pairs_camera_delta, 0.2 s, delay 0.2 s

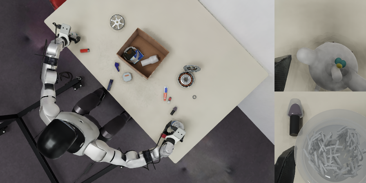R 226 198 1126, 45 -63 63, 82 58 -1, 82. L -377 -329 1157, 22 -54 81, 94 34 -3, 82. Camera 1186, 0 -5 -100

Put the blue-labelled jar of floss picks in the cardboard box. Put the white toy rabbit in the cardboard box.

R: position x=-1 y=+5 z=+2 rotation rx=-0.7 ry=-0.3 rz=+0.3 grip=-4 | L: position x=+1 y=+1 z=+3 rotation rx=-0.3 ry=-0.7 rz=+0.3 grip=-4
